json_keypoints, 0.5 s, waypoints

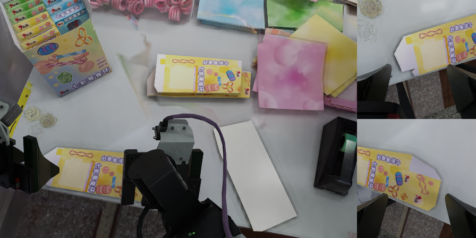R 275 71 71, 54 45 -71, 37 -89 -29, 87. L 239 304 73, 64 -28 -72, -10 -96 28, 87. Camera 157 -16 697, 37 11 -92, 28 -96 0
{"right": {"points": [210.0, 16.8, 156.7, 254.9, 118.5, 86.7, 294.1, 23.8, 56.0]}, "left": {"points": [162.1, 336.8, 159.9, 233.1, 252.6, 88.3, 244.0, 354.8, 58.7]}}

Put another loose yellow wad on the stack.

{"right": {"points": [210.7, 17.4, 154.0, 254.8, 118.6, 82.7, 294.0, 23.8, 52.6]}, "left": {"points": [161.9, 336.6, 159.8, 232.8, 252.4, 88.0, 243.7, 354.6, 58.6]}}
